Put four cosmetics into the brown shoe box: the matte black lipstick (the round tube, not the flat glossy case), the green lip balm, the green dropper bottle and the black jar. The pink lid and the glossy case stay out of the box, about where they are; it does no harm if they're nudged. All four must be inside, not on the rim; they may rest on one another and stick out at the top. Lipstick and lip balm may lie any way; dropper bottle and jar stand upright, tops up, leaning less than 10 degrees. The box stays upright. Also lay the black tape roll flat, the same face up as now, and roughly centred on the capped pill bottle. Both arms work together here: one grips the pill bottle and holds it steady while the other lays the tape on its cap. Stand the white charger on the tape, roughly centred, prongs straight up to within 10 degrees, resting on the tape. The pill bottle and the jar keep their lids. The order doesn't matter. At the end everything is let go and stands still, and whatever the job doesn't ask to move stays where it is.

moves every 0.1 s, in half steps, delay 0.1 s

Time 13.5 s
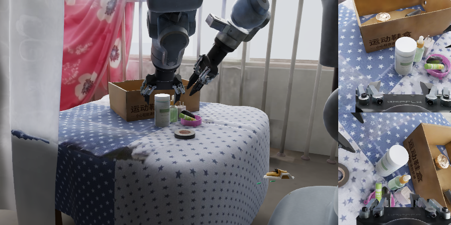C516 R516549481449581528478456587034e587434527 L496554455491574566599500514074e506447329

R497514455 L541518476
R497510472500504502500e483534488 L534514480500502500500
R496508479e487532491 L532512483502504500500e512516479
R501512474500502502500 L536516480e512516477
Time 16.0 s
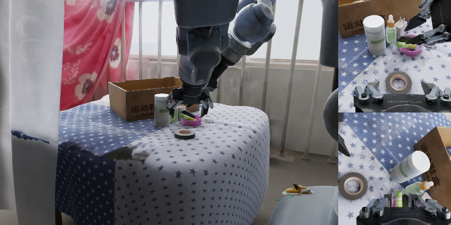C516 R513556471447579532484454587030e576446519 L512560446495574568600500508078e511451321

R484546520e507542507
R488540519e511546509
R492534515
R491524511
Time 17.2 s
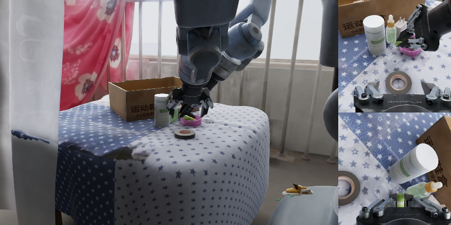C516 R509566476448579533484453587014e579455521 L512560446495574568600500508078e511451321

R489418489494496497490
R487400491491492491490
R476410522491492493490
R475436546491492493490
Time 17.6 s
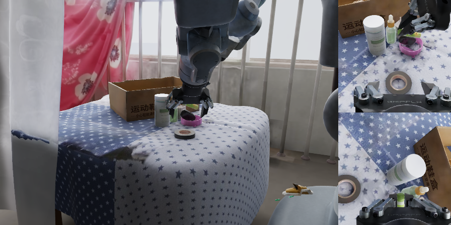C516 R509552475452584527478459588014e581446524 L512560446495574568600500508078e511451321

R488470541496498496490
R486482517e504472498
R496496498e493482493
R496496502
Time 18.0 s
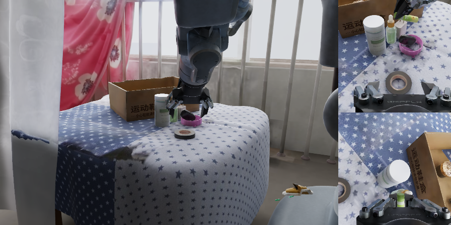C516 R507547480454586524475462589014e586438527 L512560446495574568600500508078e511451321

hold
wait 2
R498474502496498498490
R497450506494496495490
R489430531493494493490e536420506
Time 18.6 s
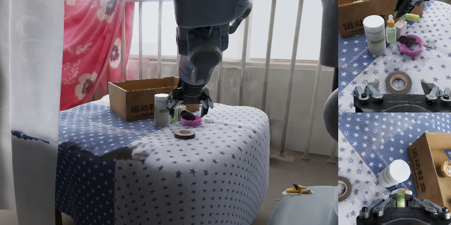C516 R507544480456587522474464589014e588434528 L512560446495574568600500508078e511451321

R487432547489494489490e544412505
R480448574493496491490
R480472578495498493490
R486490577495498491490e516440486
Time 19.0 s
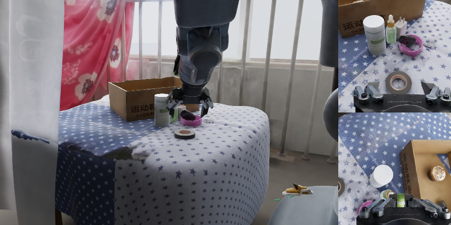C516 R505534489461591513467472590014e595422529 L512560446495574568600500508078e511451321

R481488580497496492490e508438479
R479486584497498494490
R483490585495498493490
R483492581495498491490e498474486
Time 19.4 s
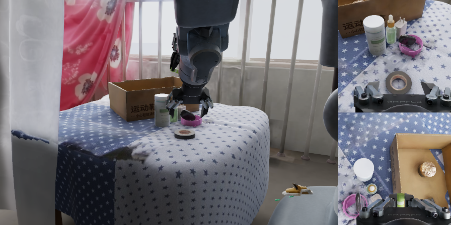C516 R502532502466594508461479590014e598413527 L512560446495574568600500508078e511451321

R481494582495498491490e486472476
R477502580495496491490
R481516582493498489490
R483538563491496489490
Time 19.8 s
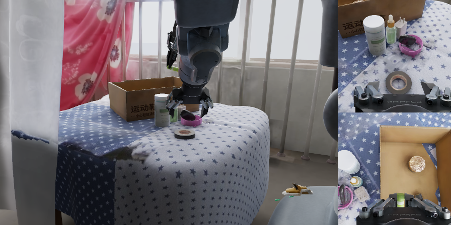C516 R499533516473596501457487589014e595411524 L512560446495574568600500508078e511451321

R485554551493496489490e445526472
R493566531493496489490e441532470
R493568523495496489490
R497572514495496491490
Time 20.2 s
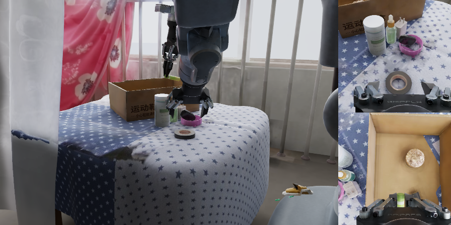C516 R496543523480598494452496588014e585418520 L512560446495574568600500508078e511451321

R498574504495496491490
R498574502493496491490
R496574502493496491490
R497568506496498496490
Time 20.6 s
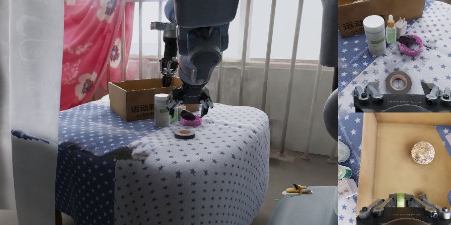C516 R496558523487598489449503586014e578430518 L512560446495574568600500508078e511451321

R497560506
R500542504
R498530502
R498514502500500498517
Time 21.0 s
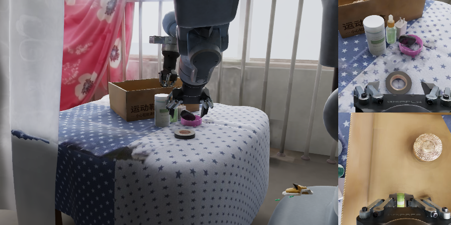C516 R495568523488598487449505586014e575439517 L512560446495574568600500508078e511451321

R500506502500500498517
R500502502500500500515
R502502502500500500505
R504480502
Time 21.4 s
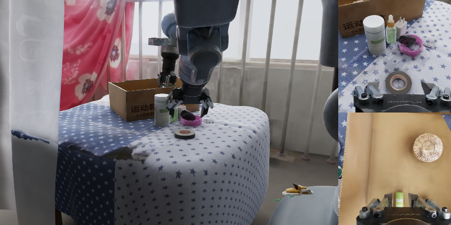C516 R495570523489599487449505586030e574440516 L512560446495574568600500508078e511451321

R504456504
R501420508499508506500
R503402506499514512500
R506392497496518518500e578416546
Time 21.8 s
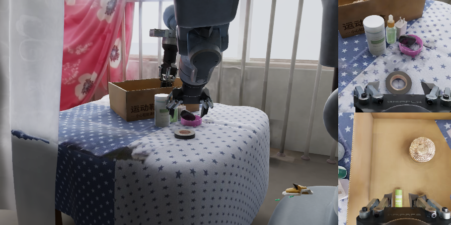C516 R495559525486598488452504588030e578432519 L512560446495574568600500508078e511451321

R508392481494518519500e584420541
R517420458494516517500
R520446440494516515500
R528480425495512512500
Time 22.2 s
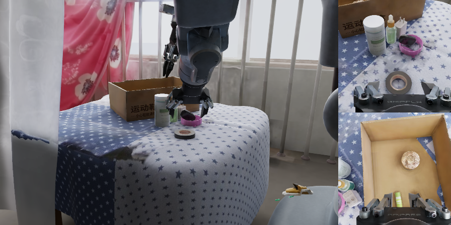C516 R496541523471595489465500594030e593418526 L512560446495574568600500508078e511451321

R528496425495510512500e526468501
R526506422495508510506e513472493
R529510433499510508506
R528510431497510508506
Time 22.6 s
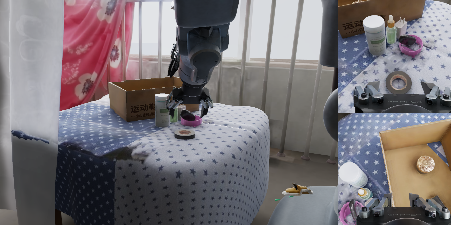C516 R501540509462592490474499596033e599413528 L512560446495574568600500508078e511451321

R526508430495508508500
R515504453497504506500
R514504461497504506500
R510504465497506506500
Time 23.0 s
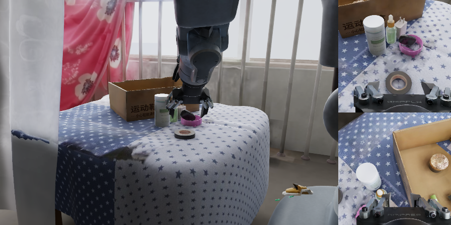C516 R504541499456590491479499598037e601413529 L512560446495574568600500508078e511451321

R514506461498504504500
R512504467498502504500
R508502479
R506502485500502502500
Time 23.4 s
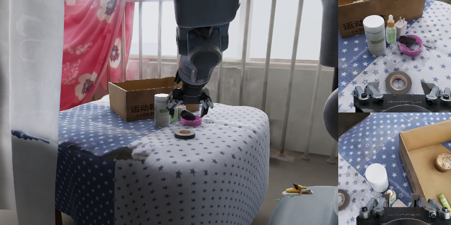C516 R506542494453588492482500598037e601414530 L512560446495574568600500508078e511451321

R504502484
R506502479498502502500
R504502480
R504502482498504502500
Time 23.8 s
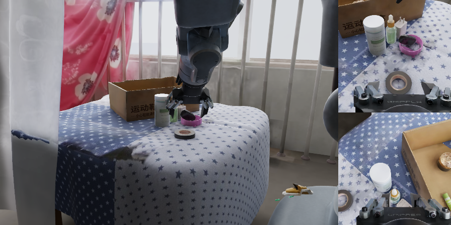C516 R507542491452587492484500599037e601415530 L512560446495574568600500508078e511451321

R504502484
R505502487
R501500494
hold
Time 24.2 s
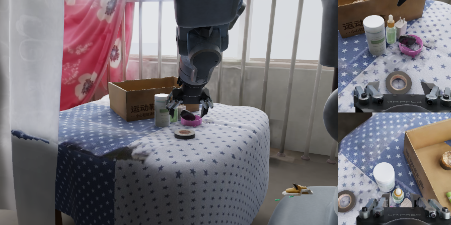C516 R508543489452587493485500599037e600416530 L512560446495574568600500508078e511451321

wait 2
R494514495 L497516508
R490530495500500502500 L496530516502502498500
R488546497 L496544520
R486552499 L494550519
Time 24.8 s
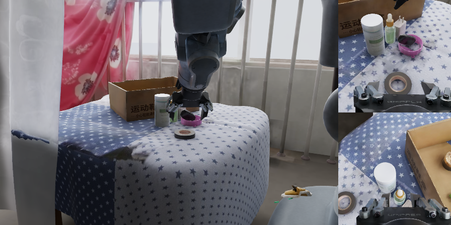C516 R506546488451587492485500599037e598418529 L512564448496573569600499507078e509453324

R486550501 L496548520
R488544501e482542502 L496542518
R490536501e489536505 L495534513
R492528501 L495526512
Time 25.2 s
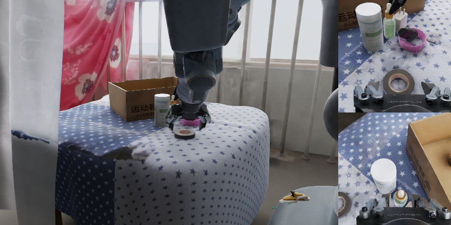C516 R504556487451587492485500599037e593425529 L512572451496573568600499507078e506457331

R494514503500500500472 L495516508500498502472e499518506
R496504500500500500472 L498506504500500502472e502512498
R498500500500500500480 L500502500500500500479
R498500500500500500490 L498500500500500500491
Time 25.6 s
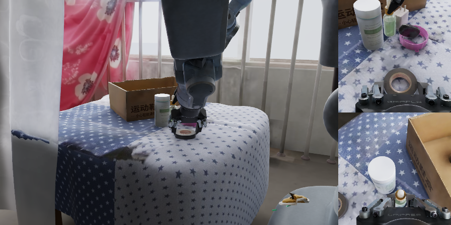C516 R503558488451587492485500599020e592428529 L512575453495573568600500507060e506460333

R500500500500500500490 L498500500500500500491
R500500500500500500490 L498500502500500500490
R502474500 L498478498
R504450500 L499456494
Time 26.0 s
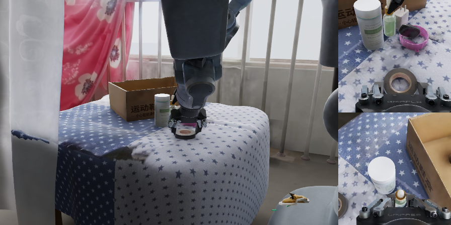C516 R503558488451587492485500599020e593427529 L512574452495573568600500507060e506459332

R502412502502492502490 L501418494
R506392501502484502490 L503394492
R496388522500480502490e572452520 L505382494
R488396541500478502490e569464517 L505382494e541474436
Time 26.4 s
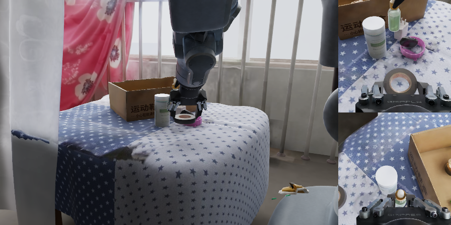C516 R505542488452587489477500597020e600418530 L511559450495574567600500507060e509453324

R486438537500490502490 L504426500e527492459
R488474517 L501470506
L506498501
L504500500
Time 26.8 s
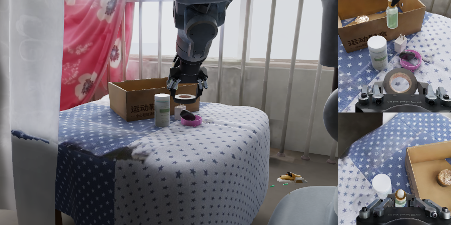C516 R503531492453587485471500596020e607413532 L511547449495573568600500507060e514450317

L504500500
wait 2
R500478504500496500490
R499454506500490500490
R483442530502486502490
R473450549502482502490
R467478569502486502490e491484489
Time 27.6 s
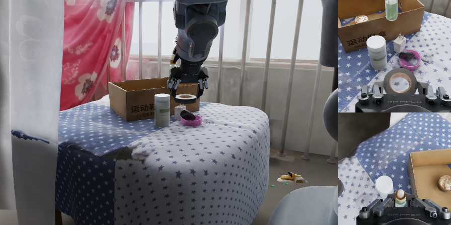C516 R502524494455587480461501592020e609410531 L512547449495573568600500507060e514450317

R464500575502490502490e477496488
R466516573502490502490
R466520571502490502490
R469532565502490500490
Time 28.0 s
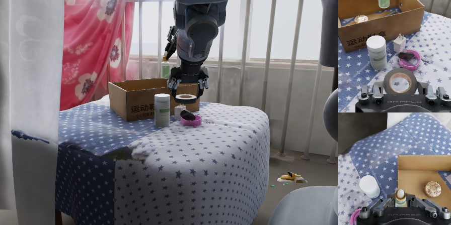C516 R496524506456587476452500588020e605411530 L512547449495573568600500507060e514450317

R466538557502488500490
R471552543500488500490
R476560536500488500490
R482568518502488500490
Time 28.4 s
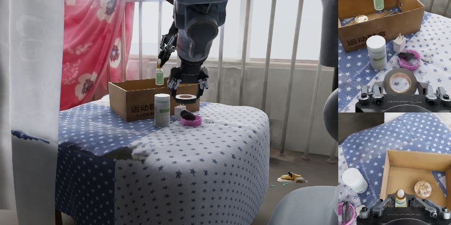C516 R490533515459587472444500583019e598418529 L512547449495573568600500507060e514450317

R485568508502488500490
R490570497500488500490e474562501
R490570499500490500490e478566502
R488562495498494502490
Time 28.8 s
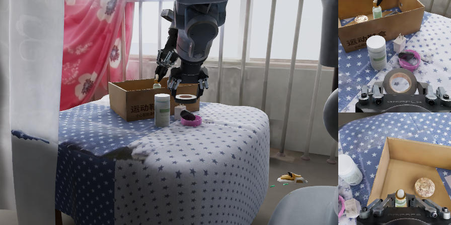C516 R488547516462587469437500577019e591429528 L512547449495573568600500507060e514450317

R487552495
R490538497
R492526499
R494510501502500500517
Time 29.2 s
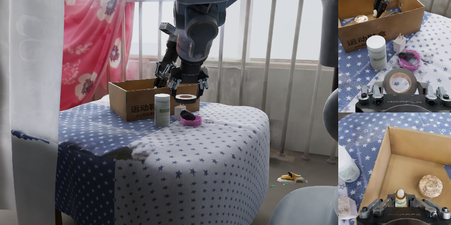C516 R487557514462587467435500576019e587437528 L512547449495573568600500507060e514450317

R496502502502498500517
R496498502500498500514
R498498504500500502505
R502478504
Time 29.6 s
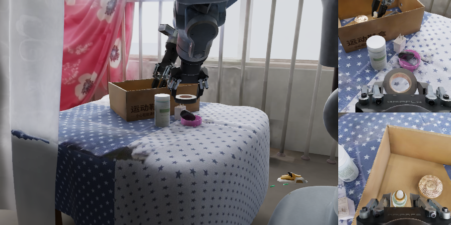C516 R486557514463587468435500576035e587438527 L512547449495573568600500507060e514450317

R508454505
R505430511495500506500
R507424509491502511500e559478534
R511428509488502515500e566486539
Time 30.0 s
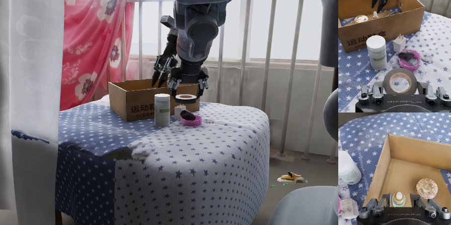C516 R487548516460585466435500576035e592433530 L512547449495573568600500507060e514450317

R523432494484502520500
R536436484482500522500
R530464485487500513500
R531492473491500511511 L486496515500510500490
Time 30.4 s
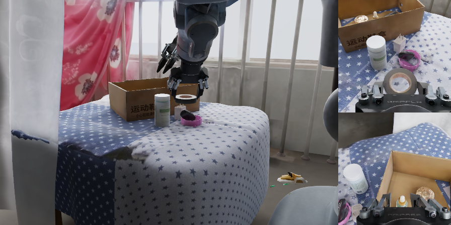C516 R493536516450576458436500577035e607431538 L512547449495573568600500507060e513450318

R540504462488500515511 L473492531500520500490
R561518460486500515514e575534528 L445486544500526502490
R561524458487500513509e572540526 L436486550500528504490
R555522454487500513512 L430484551502528504490
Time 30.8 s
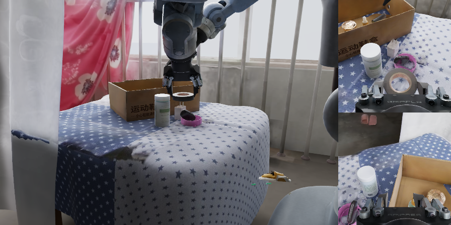C516 R501537510442567454437499577049e618434542 L509546455509573568599498490060e509449324

R551518455487500513508 L435486547502528504490
R535512472491500507505 L448490531500516504490
R532514479493500505508 L455490527500512502490e486508533
R526508481495500510507 L465492526502516502490e486510535
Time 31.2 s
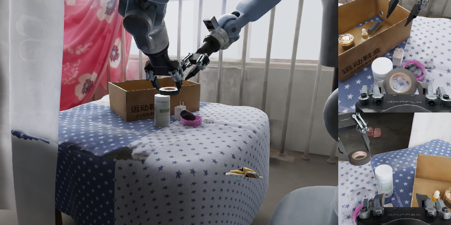C516 R509540503437559449437500577059e627440544 L501544463520573565596499473060e504447335

R532516479493502505505 L461492530502514502490
R526514483494502503500 L468494521500510502490
R513506489e518516502 L476494514
R513506493498500502505e518516502 L481494512502504502490
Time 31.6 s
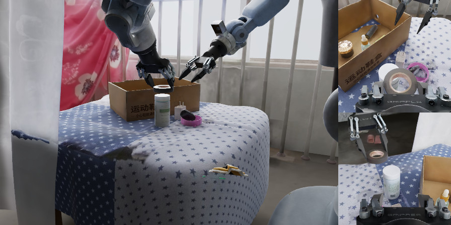C516 R514542500435554447437500578064e631442545 L496544467525573563593499464060e501448342

R511502493498500504505 L485494512502506500490
R513504491 L481494512500506500490
R511504493498500504500 L481496512500506502490
R511504493 L480494514502506502490
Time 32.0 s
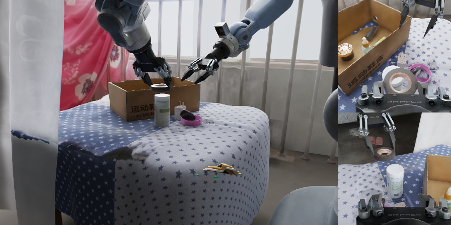C516 R516543498434552447437500578068e634444545 L494543469529573562591498460059e500448346

R515508494498500502500 L481494512502506502490
R511504495 L483496508
R506504499 L489496505
L494496501
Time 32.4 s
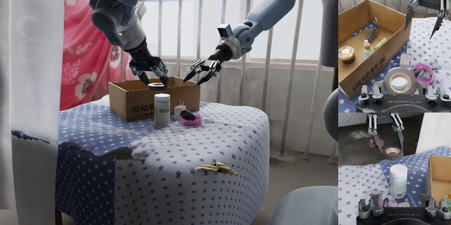C516 R518543497433551446437500578068e635445545 L492543471530573561590499456059e499448349

L496496502
L496496502
L496496502
L496498502
L496498500
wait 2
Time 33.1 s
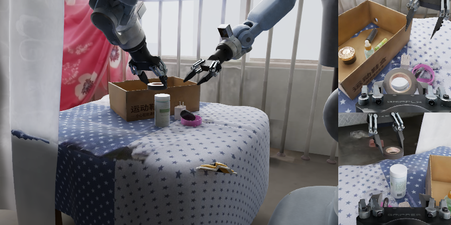C516 R518543497433551446437500578068e634445545 L492542471530573561590500456059e499448349

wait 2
R485512488
R471524475
R458532461
R452532463
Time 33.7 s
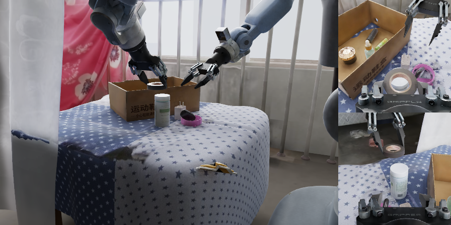C516 R515547494433551446437500578068e630447545 L492542471530573561590500457059e499448349

R448534460
R448534462e451542489
R448534462e455546487
R449534464
